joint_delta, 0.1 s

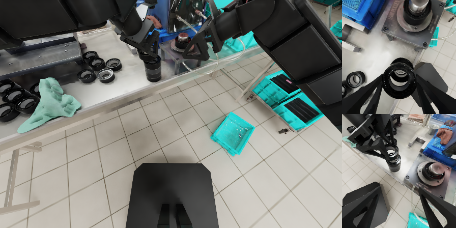R joints -63 34 53 -107 -74 3 67, 567 -37 151, 32 67 -67, 91 -42 0, 85. L joints 90 -38 -88 108 88 34 -67, 595 107 124, 36 -24 -90, -58 -82 -1, 66. Torso joints 100. Base. Camera 219 27 343, 49 -1 -87, 1 -100 2

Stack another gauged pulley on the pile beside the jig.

R500500500500500500500501 L500506499493499498502488 B500500500
